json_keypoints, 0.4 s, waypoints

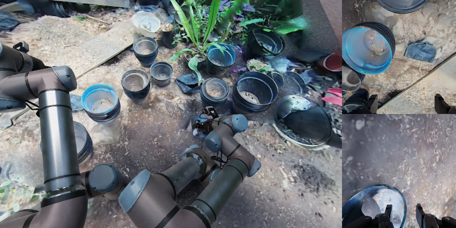R 300 -164 111, 29 46 -84, 15 85 51, 41. L 369 468 443, 48 -1 -88, -1 100 -2, 87. Camera -131 -17 1088, 46 0 -89, 3 -100 2
{"right": {"points": [266.0, -219.4, 212.0, 295.9, -189.9, 95.6, 305.0, -138.8, 126.6]}, "left": {"points": [311.7, 469.6, 548.8, 368.4, 521.9, 442.3, 369.1, 414.7, 444.0]}}

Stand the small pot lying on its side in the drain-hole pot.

{"right": {"points": [270.9, -211.4, 197.7, 303.6, -164.8, 91.6, 306.7, -147.9, 101.9]}}
